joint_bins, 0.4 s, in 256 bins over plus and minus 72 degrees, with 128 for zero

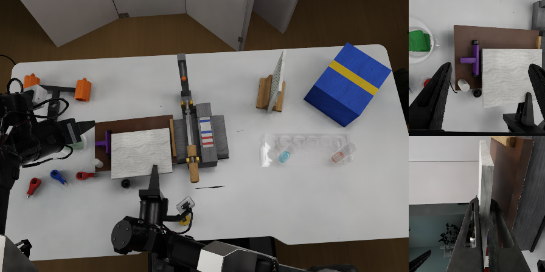R joints 71 153 -110 -13 -75 118, 324 143 96, 99 -8 -10, -10 -1 -100, 8. L joints 2 112 -107 55 -17 -11, 408 302 222, 52 -26 -82, 6 -94 34, 80. Camera 159 29 895, 30 -2 -95, -6 -100 0

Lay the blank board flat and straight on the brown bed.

128 130 130 125 128 128 0 128 128 128 128 128 128 218
